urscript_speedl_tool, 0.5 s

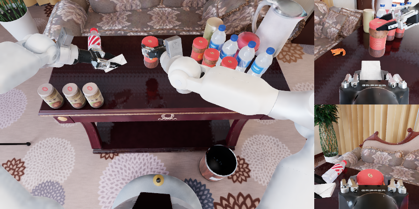R -30 564 618, -40 35 85, 90 1 43, 67. L -172 631 575, 73 58 35, 45 -3 -89, 50. Camera 764, 0 87 50, 100 0 0

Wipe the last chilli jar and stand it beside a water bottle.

speedl(in_tool([-0.052, 0.088, -0.096, -0.15, 0.00, 0.06]), a=5) # right
rq_move(190) # right
speedl(in_tool([0.019, 0.094, 0.034, -0.14, 0.11, 0.08]), a=5) # left
rq_move(238) # left
